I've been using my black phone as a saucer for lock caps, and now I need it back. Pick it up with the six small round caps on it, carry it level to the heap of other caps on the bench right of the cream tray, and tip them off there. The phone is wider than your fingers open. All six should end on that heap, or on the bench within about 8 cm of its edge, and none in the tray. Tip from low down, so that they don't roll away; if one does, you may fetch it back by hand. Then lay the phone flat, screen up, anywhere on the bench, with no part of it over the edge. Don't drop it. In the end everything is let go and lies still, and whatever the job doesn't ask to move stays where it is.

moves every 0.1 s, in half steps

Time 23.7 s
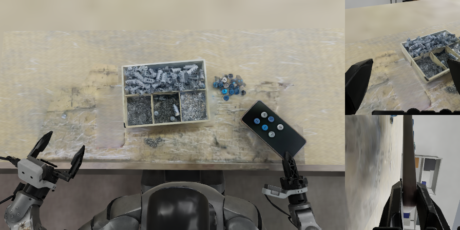C582 R574702250480507598494400506013e561678173 L431660256536530588593497463082e424673186

R491502518481502483490
R490500510483500483490
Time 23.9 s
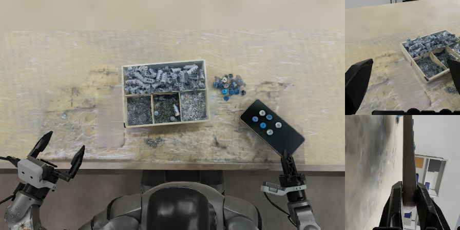C582 R573703251482514597489401512013e560677173 L431660256536530588593497463082e424673186

R492498510485500483490
R492496510489500486490
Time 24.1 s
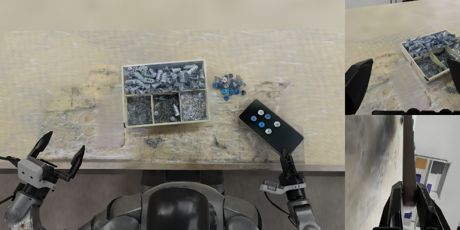C582 R573702252482518597485402516013e560676172 L431660256536530588593497463082e424673186

R496494508489500488490
R496492506492500492490
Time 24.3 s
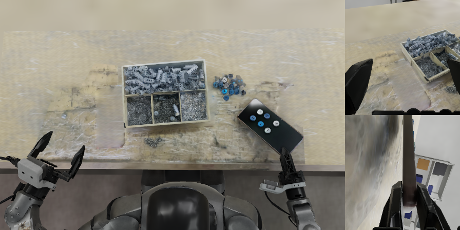C582 R572702252483521596482403518013e560675172 L431660256536530588593497463082e424673186

R498490504494500492490
R498490502496500494490
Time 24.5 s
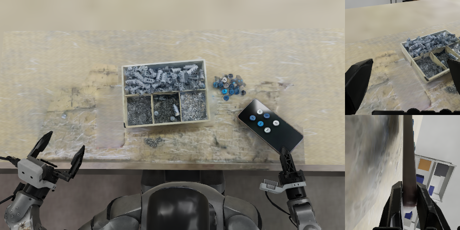C582 R572701252483523596481404520013e560673172 L431660256536530588593497463082e424673186

R498490502494500494490
R498492504494500492490
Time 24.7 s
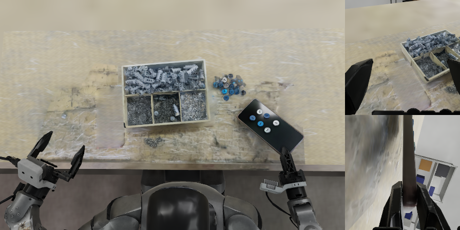C582 R572700252484525595479405522013e560672172 L431660256536530588593497463082e424673186

R498490504494500492490
R500490504494500492490
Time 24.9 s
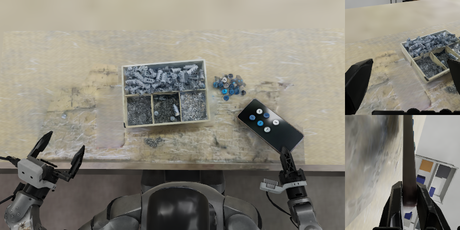C582 R572699253484527595477405523013e560671171 L431660256536530588593497463082e424673186

R500490504494500492490
R498488504494500492490
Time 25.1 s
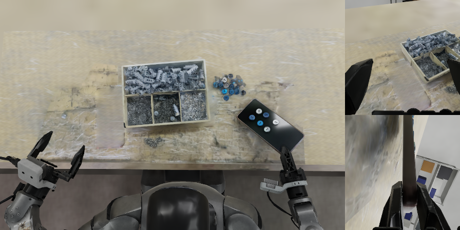C582 R571698253484529594475406525013e560670171 L431660256536530588593497463082e424673186

R498488504494500492490
R498490504494500492490
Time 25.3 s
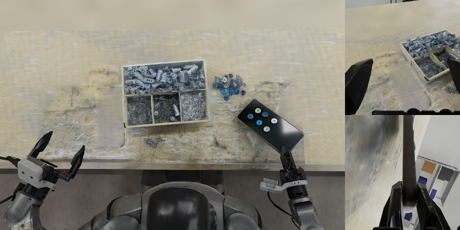C582 R571697253485531594474407526013e560668171 L431660256536530588593497463082e424673186

R500490504494500492490
R500492504494502494490
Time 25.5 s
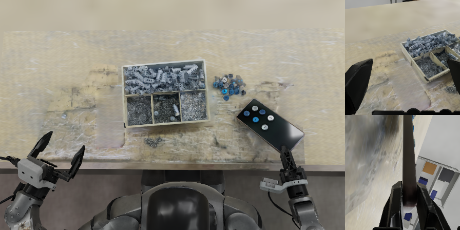C582 R571696253485533593472408528013e560667171 L431660256536530588593497463082e424673186

R500492504496502494490
R502494504
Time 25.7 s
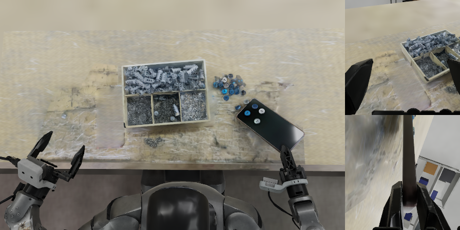C582 R570696254485534593471409528013e560666171 L431660256536530588593497463082e424673186

R502498502498500496490
R504502500
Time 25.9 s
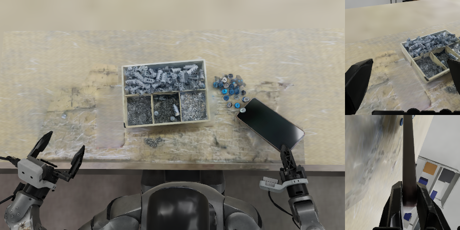C582 R570695254485534593471409528013e561666171 L431660256536530588593497463082e424673186

R504502500
R504502498
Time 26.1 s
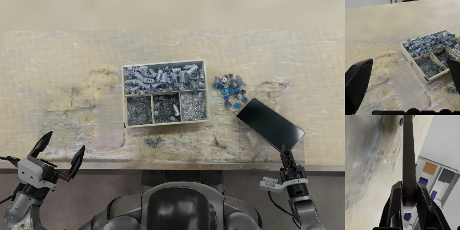C582 R570695254485534593470409529013e561666171 L431660256536530588593497463082e424673186

R504504498
R504504498
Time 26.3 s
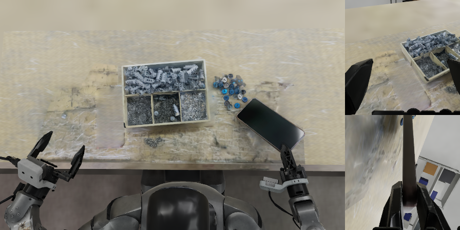C582 R570695254486534593470409529013e561666171 L431660256536530588593497463082e424673186

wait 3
R508502494502504500490
R512502489504506504490
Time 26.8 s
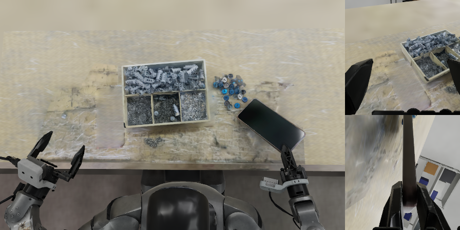C582 R571696253487534593470409529013e560666171 L431660256536530588593497463082e424673186

R523504477512510509490
R533508467519514515490
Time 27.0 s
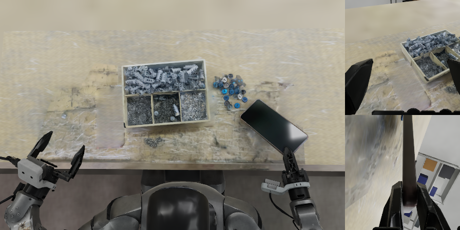C582 R573696251489530595474407526013e558668170 L431660256536530588593497463082e424673186

R544514454525520519490
R550518446527522521490
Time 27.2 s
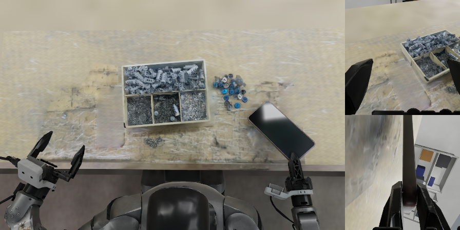C582 R578697247495522597481404520013e556671169 L431660256536530588593497463082e424673186

R550528444525520521490
R550534444523518521490
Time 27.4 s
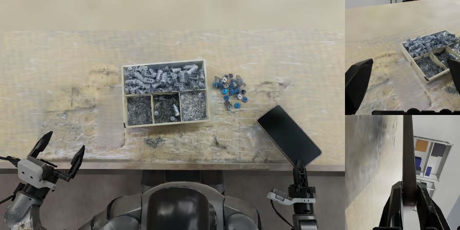C582 R583699243500513599488402513013e554674169 L431660256536530588593497463082e424673186

R536530456517514517490
R530536461515512513490
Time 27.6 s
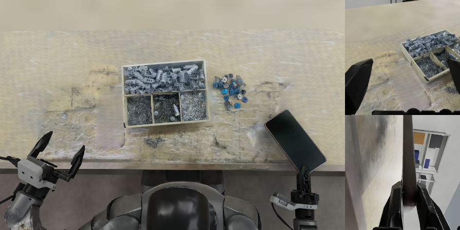C582 R586702239504508600493401509013e554677169 L431660256536530588593497463082e424673186

R525538467515508511490
R525540469512508509490
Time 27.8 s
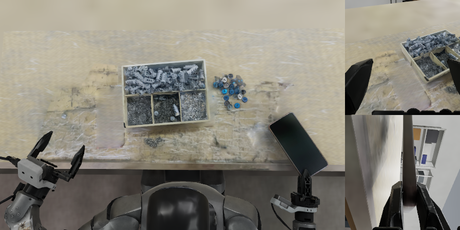C582 R589705236507504600496400504013e555680170 L431660256536530588593497463082e424673186

R517528477506506508490
R509524486504502506490
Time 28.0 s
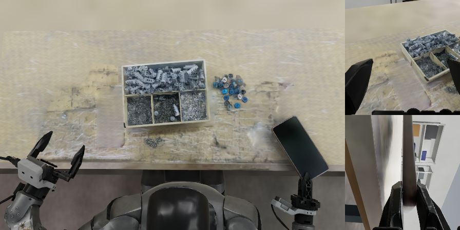C582 R591708234509502600498400502013e555682171 L431660256536530588593497463082e424673186

R504522490
R504524492502500504490
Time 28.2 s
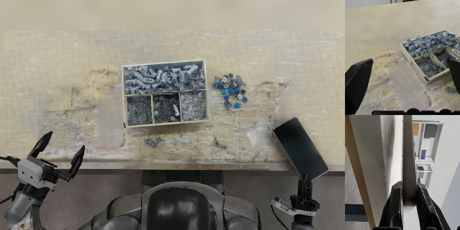C582 R591710233510501600499400501013e556683172 L431660256536530588593497463082e424673186

R502520494
R500514498
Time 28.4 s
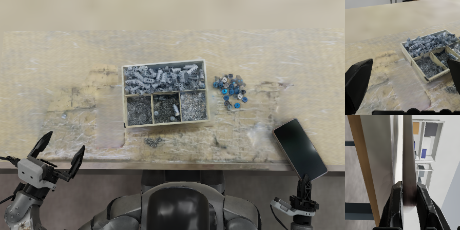C582 R592712233510501599500400501013e556684173 L431660256536530588593497463082e424673186

R498512500
R498512500
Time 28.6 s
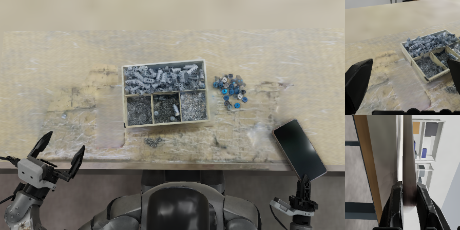C582 R592713233511501599500400501013e556685173 L431660256536530588593497463082e424673186

R498514502
R498510502
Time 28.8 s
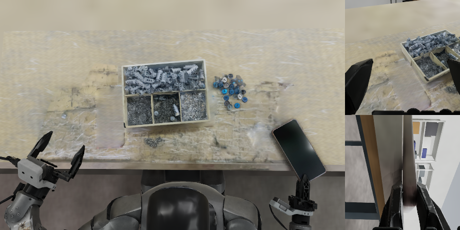C582 R592714233511501599500400501013e557685174 L431660256536530588593497463082e424673186

R498506502
R496504502
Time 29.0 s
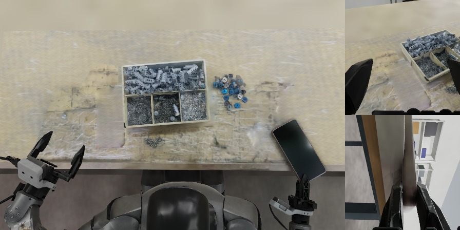C582 R592714233511500599500400500013e557686174 L431660256536530588593497463082e424673186

R496504502
R496504502
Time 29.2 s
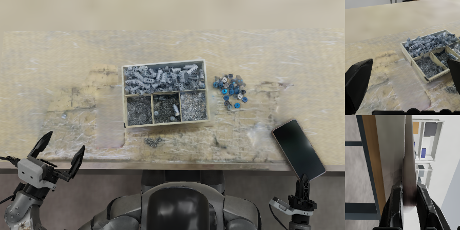C582 R592715233511500599500400500013e557686174 L431660256536530588593497463082e424673186

R496504502
R496502502
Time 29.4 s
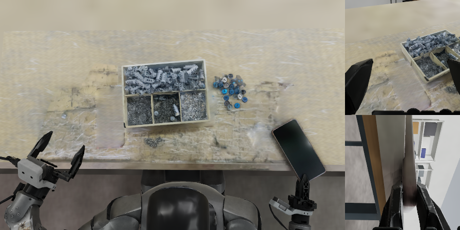C582 R592715233510500599500400500013e557686174 L431660256536530588593497463082e424673186

R496502500
R496502500
R498502500
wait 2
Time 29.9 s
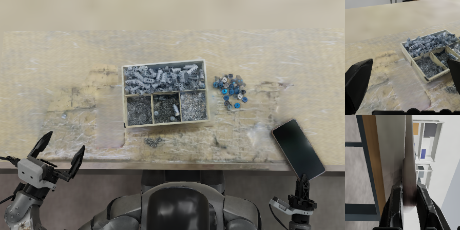C582 R592715233510500600500400500013e557686174 L431660256536530588593497463082e424673186

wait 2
R500502500500500500522
R500502500500500500522
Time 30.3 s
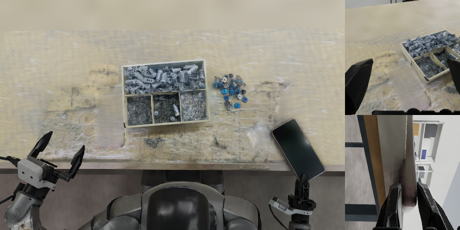C582 R591715233509500600500400500024e557686174 L431660256536530588593497463082e424673186

R500500500502502500517
hold
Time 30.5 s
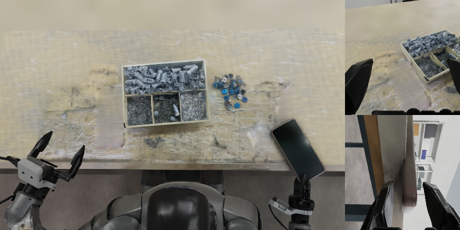C582 R591715233509500600500400500033e557686174 L431660256536530588593497463082e424673186

hold
hold
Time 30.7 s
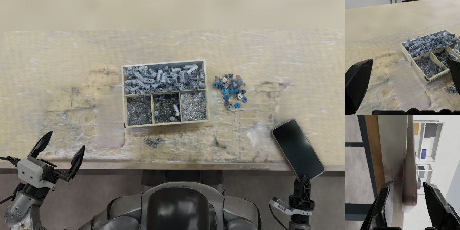C582 R591715233510500600500400500033e557686174 L431660256536530588593497463082e424673186

hold
R500500492
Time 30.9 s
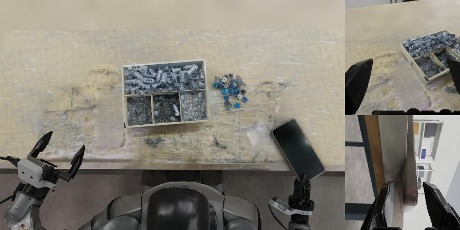C582 R591715233510500599500400500033e557686174 L431660256536530588593497463082e424673186

R499498482
R498500460496500500500
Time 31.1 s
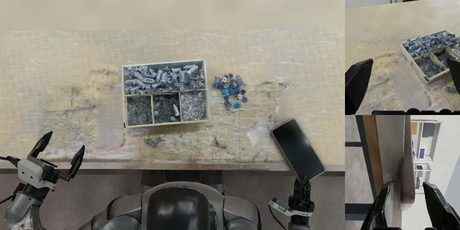C582 R591714231510499599500400499033e557685174 L431660256536530588593497463082e424673186

R497504444492500502500
R504504454482500505489
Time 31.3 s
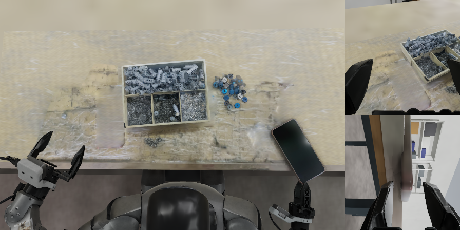C582 R591715227510502599501400502031e557683173 L431660256536530588593497463082e424673186

R511502469472500507489
R517498487464500510481
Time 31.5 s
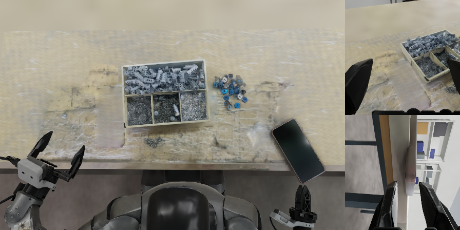C582 R592715224510512599503401512021e557680172 L431660256536530588593497463082e424673186

R524492499462502510486
R524492505460502510489
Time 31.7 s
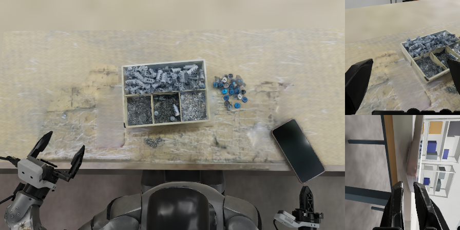C582 R594715224510525596506403524010e559676171 L431660256536530588593497463082e424673186

R524492505458502510500
R521492511462502510500
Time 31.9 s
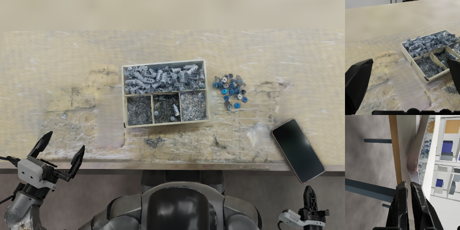C582 R596715224509538592509408538005e560672172 L431660256536530588593497463082e424673186

R517490515468502509500
R501492526480504507496
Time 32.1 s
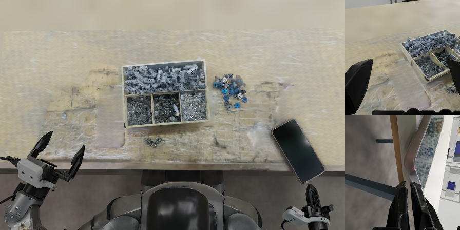C582 R597715225507547588511412546002e562668172 L431660256536530588593497463082e424673186

R490494537490504504500
R476496547
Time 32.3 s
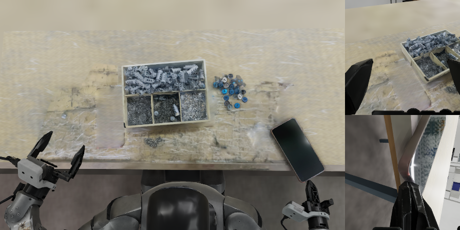C582 R595715229508550586512414549000e561667172 L431660256536530588593497463082e424673186

R468498549
R464496554
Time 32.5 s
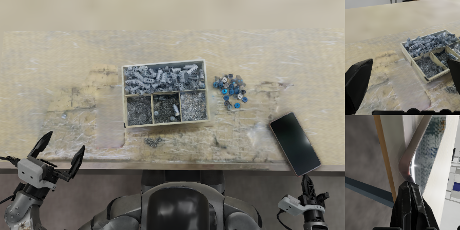C582 R592714233508550586513414549000e561666171 L431660256536530588593497463082e424673186

R464496554
R470498543
